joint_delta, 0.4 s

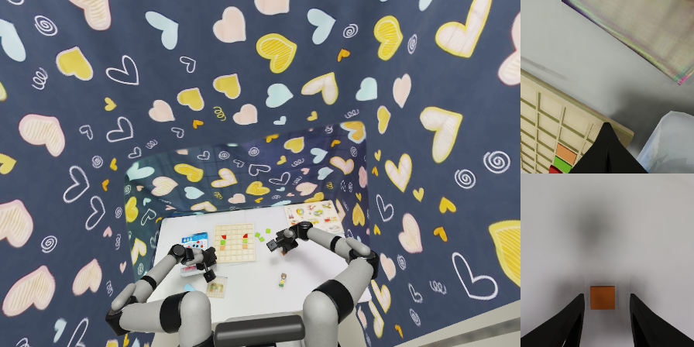R joints -56 45 -75 -87 -5 3 -59, 423 -138 38, -11 21 -97, 89 45 0, 37. L joints -28 62 -46 -100 -58 -41 -32, 398 198 18, 15 -36 -92, -28 88 -39, 0. Camera -87 -1 1164, 67 -4 -74, -8 -100 -1

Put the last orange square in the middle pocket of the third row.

R509504502511490483504502 L501501497500500501496501
